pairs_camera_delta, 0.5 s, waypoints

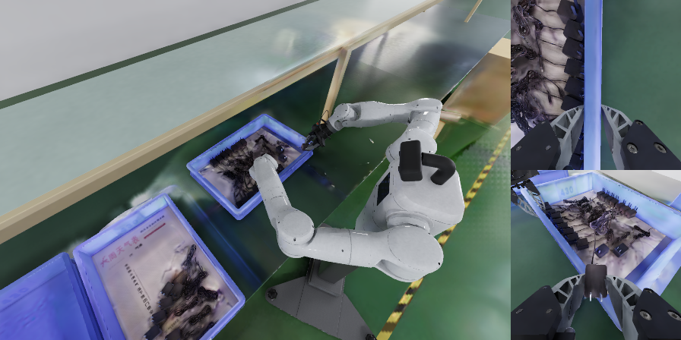R 287 -132 1185, -61 52 60, -8 -79 61, 32. L 45 105 1088, 6 44 90, 71 61 -34, 23. Camera 999, -1 -61 -79

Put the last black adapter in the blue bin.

R: position x=-45 y=-11 z=+54 rotation rx=-1.3 ry=+22.3 rz=+19.8 grip=-32 | L: position x=-1 y=+0 z=+1 rotation rx=+0.2 ry=-0.2 rz=+0.2 grip=+32
